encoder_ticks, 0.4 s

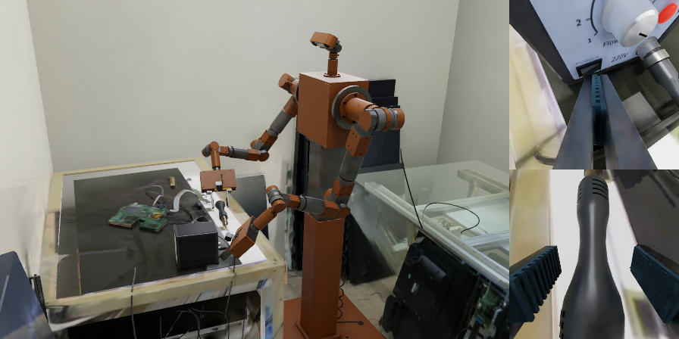R joints 120 -72 -104 -81 61 90 -65, 434 -170 30, 10 64 -76, 99 -15 0, 58. L joints -93 -110 91 -108 -2 74 33, 540 244 20, 60 -33 -73, -47 -88 0, 0. Camera 945 1677 896, -32 -88 -34, -94 34 0
3410,1227,860,1131,2742,3071,1309,58,991,799,3082,816,2021,2891,2422,0

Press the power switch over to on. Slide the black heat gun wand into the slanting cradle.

3405,1210,849,1153,2726,3045,1302,3,979,800,3079,830,2021,2887,2419,0
